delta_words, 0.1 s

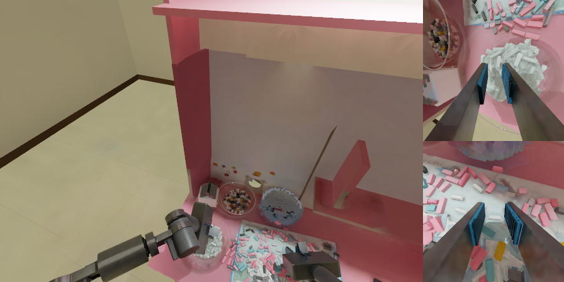R 300 817 296, -4 78 63, 100 0 6, 27. L -11 755 336, 28 92 28, -22 34 -91, 20. Base. Camera 840, -1 66 75, 100 1 0

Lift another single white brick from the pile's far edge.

R down 3 open 1 L right 0 tipaway 0 B500500500
